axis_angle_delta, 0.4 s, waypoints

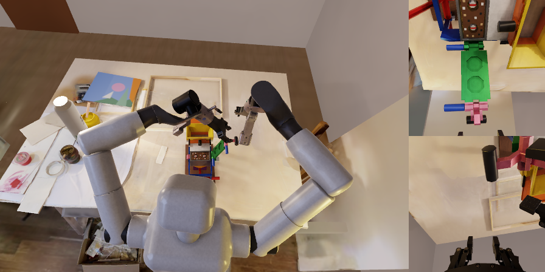R 492 -182 338, 45 7 -89, 11 99 13, 31. L 398 -119 325, 7 -63 -77, 99 10 1, 56. Camera -195 -36 1152, 57 1 -82, 6 -100 3

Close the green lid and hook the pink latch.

right position: 0.0 0.0 0.0; rotation: -0.01 -0.99 0.12 0.1; gripper: 3.2
left position: -0.2 -3.2 -3.9; rotation: -0.01 -0.12 -0.99 0.3; gripper: 5.6
